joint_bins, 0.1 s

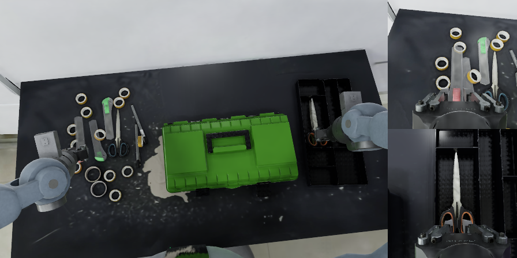R joints -109 -41 24 104 139 -16 9, 382 -435 30, 16 -1 -99, -9 -100 0, 18. L joints 130 20 -68 -126 -126 5 -50, 417 293 77, 47 5 -88, 10 -99 0, 28. Camera 145 -18 1014, 30 -3 -95, -11 -99 0

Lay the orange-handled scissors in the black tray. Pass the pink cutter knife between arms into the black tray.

128 128 128 128 128 128 128 77 128 128 128 128 128 128 128 0
